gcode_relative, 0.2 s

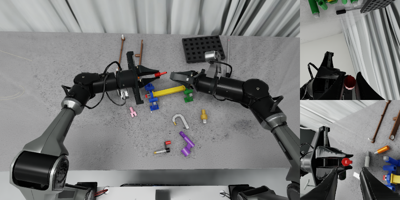R 361 -29 198, 42 86 -30, 37 -46 -80, 26. L 373 40 175, 30 -92 -26, 93 22 28, 14. Camera 61 52 740, 37 0 -93, 2 -100 0

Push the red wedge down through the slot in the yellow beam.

T1 G91 G1 X-10.8 Y-16.9 Z5.6 A-2.5 B-3.7 C-0.4 S29.9
T2 G91 G1 X-1.1 Y-0.1 Z-0.9 A2.0 B-4.1 C-1.1 S0.0
